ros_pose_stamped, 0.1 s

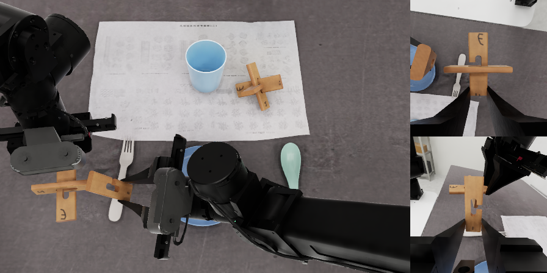R 204 95 115, 22 89 -40, 97 -15 21, 27. L 246 187 139, -15 0 -99, -12 99 2, 27. Camera -7 -15 712, 45 -1 -89, -1 -100 1
right_pose: {position: {x: 0.2044, y: 0.0951, z: 0.1152}, orientation: {x: -0.595, y: -0.587, z: -0.469, w: 0.286}}
right_gripper: {position: 0.0271}
left_pose: {position: {x: 0.2459, y: 0.1865, z: 0.1394}, orientation: {x: 0.063, y: -0.995, z: -0.007, w: 0.073}}
left_gripper: {position: 0.0272}

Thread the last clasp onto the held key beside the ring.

right_pose: {position: {x: 0.2083, y: 0.1013, z: 0.1228}, orientation: {x: -0.591, y: -0.578, z: -0.486, w: 0.283}}
right_gripper: {position: 0.0000}
left_pose: {position: {x: 0.2461, y: 0.1866, z: 0.1396}, orientation: {x: 0.063, y: -0.995, z: -0.007, w: 0.072}}
left_gripper: {position: 0.0006}
